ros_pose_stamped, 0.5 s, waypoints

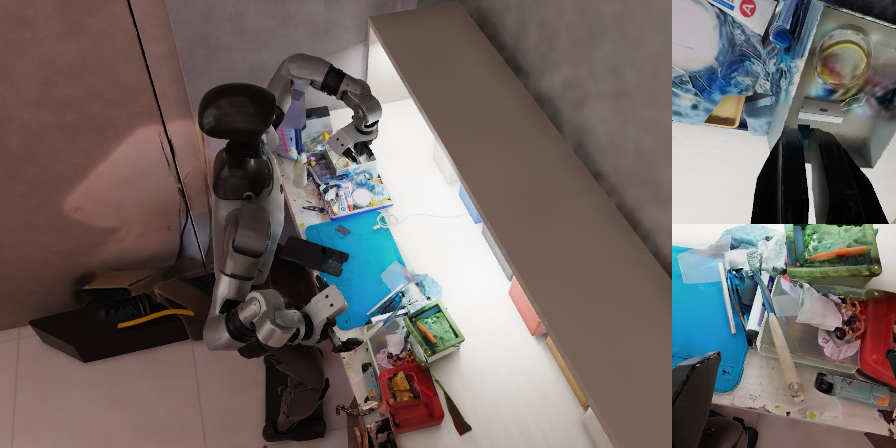R 172 -273 153, 74 32 -59, 39 -92 0, 81. L 246 227 105, -8 20 -98, -48 85 21, 4. Camera 101 -850 1196, 5 62 -78, 100 -8 0
right_pose: {position: {x: 0.1724, y: -0.2731, z: 0.1527}, orientation: {x: -0.874, y: -0.176, z: -0.444, w: 0.091}}
right_gripper: {position: 0.0814}
left_pose: {position: {x: 0.2460, y: 0.2270, z: 0.1055}, orientation: {x: 0.253, y: -0.961, z: -0.108, w: 0.011}}
left_gripper: {position: 0.0039}

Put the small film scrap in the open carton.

right_pose: {position: {x: 0.1724, y: -0.2733, z: 0.1528}, orientation: {x: -0.874, y: -0.177, z: -0.444, w: 0.090}}
left_pose: {position: {x: 0.2383, y: 0.2683, z: 0.0857}, orientation: {x: 0.153, y: -0.980, z: -0.127, w: 0.003}}
left_gripper: {position: 0.0000}
